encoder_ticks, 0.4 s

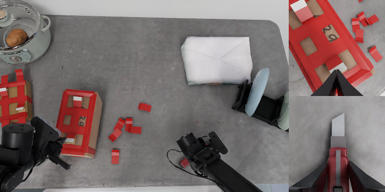R joints 30 80 33 -40 29 88, 211 -278 20, 25 -41 -88, -85 -52 0, 28. L joints -11 59 61 -62 13 22, 232 214 201, 40 -32 -86, -60 -80 2, 0. Camera 147 2 880, 32 -5 -95, -2 -100 5
2391,2953,2424,1596,2383,3048,28,1923,2714,2738,1348,2198,2299,0

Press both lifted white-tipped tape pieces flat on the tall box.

2390,2956,2423,1584,2401,3053,52,1923,2714,2738,1349,2198,2299,0
